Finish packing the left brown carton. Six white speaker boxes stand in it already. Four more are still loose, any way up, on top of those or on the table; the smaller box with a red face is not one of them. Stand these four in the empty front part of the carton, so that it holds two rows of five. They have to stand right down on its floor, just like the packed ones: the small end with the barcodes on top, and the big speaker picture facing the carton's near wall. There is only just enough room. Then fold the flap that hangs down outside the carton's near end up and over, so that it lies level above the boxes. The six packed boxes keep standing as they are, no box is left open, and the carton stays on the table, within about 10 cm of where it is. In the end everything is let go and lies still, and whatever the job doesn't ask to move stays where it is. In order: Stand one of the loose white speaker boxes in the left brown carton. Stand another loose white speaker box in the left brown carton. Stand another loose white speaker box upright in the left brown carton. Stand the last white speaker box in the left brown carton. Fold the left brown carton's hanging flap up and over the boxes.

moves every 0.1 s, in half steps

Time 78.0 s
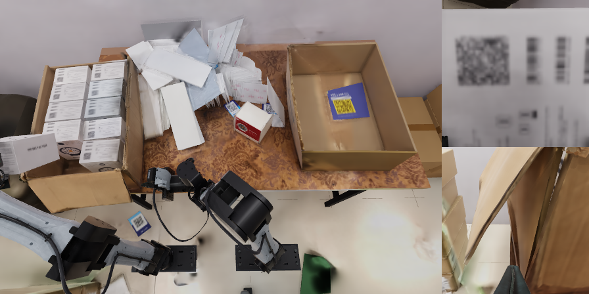C566 R431693300401515499499496600000 L365629302463577553492441580074

R504524488496498495500 L523512486495500487490
R504526488494498496500 L523512488495500487490
R502524490494498496500 L521512489497500488490
R502514495 L517510493498500490490
L513508495500500494490
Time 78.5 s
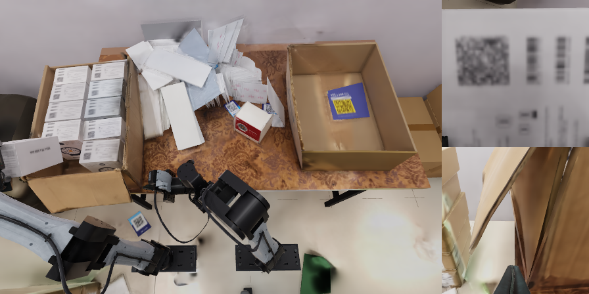C566 R432697299402517498498498600000 L367630300466579551488443581074

L510504498
L507502501
L505500502
L505500502
L504496500
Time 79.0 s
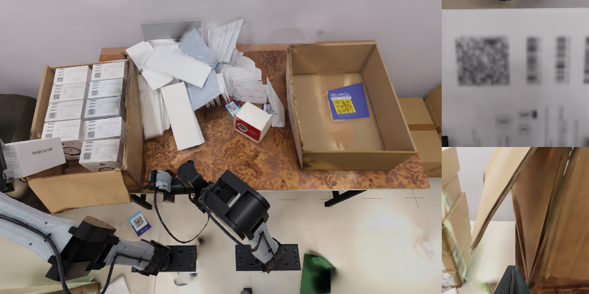C566 R432697299401517498498498600000 L368631300468580551487443581074

L503496501
L503492501
L502490499
L502490499
L500490500
L500492500
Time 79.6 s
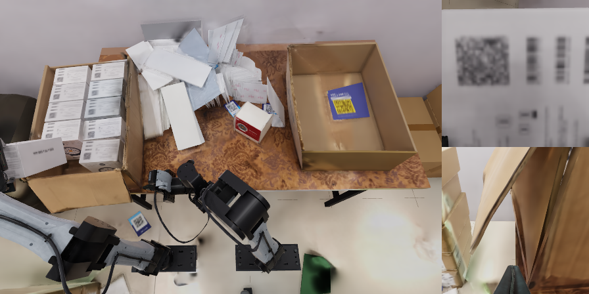C566 R432697299401517498498498600000 L368631300468580551487443581074

L498496501
L498496501
L496498502
hold
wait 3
R489500500 L489526511487498499490
